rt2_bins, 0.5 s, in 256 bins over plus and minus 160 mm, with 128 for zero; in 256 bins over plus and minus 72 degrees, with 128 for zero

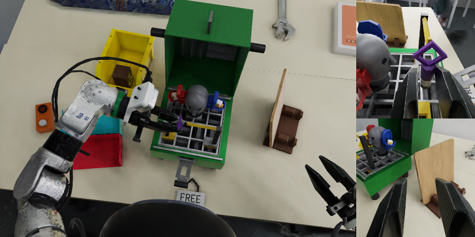R 232 -247 174, 81 56 -16, 57 -82 -1, 26. L 297 22 150, -11 -96 -27, -99 10 6, 13. Camera 81 -3 683, 40 4 -92, 11 -99 0

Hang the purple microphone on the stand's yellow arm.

0 128 128 128 128 128 128 171 129 127 128 128 128 128 255
